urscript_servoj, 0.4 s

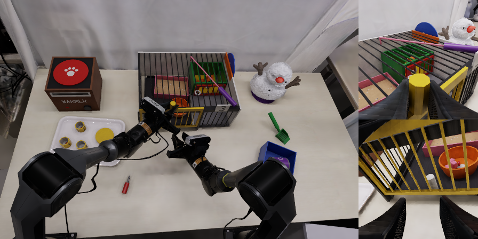R joints 37 110 -26 12 -58 17, 352 -91 103, 84 41 -36, 31 -90 -31, 36. L joints -40 117 -62 6 -42 -6, 431 -60 189, 74 -65 -16, -66 -75 0, 18. Camera 3 3 867, 48 -11 -87, -3 -99 10
servoj([0.6385, 1.9213, -0.4562, 0.2035, -1.0055, 0.2986]) # right
rq_move(164) # right
servoj([-0.7027, 2.0400, -1.0803, 0.1125, -0.7266, -0.1097]) # left
rq_move(209) # left

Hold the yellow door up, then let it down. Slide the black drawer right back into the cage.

servoj([0.6178, 1.7858, -0.3634, 0.1622, -0.9465, 0.4923]) # right
rq_move(162) # right
servoj([-0.7088, 2.0795, -1.0764, 0.1031, -0.7517, -0.1009]) # left
rq_move(255) # left
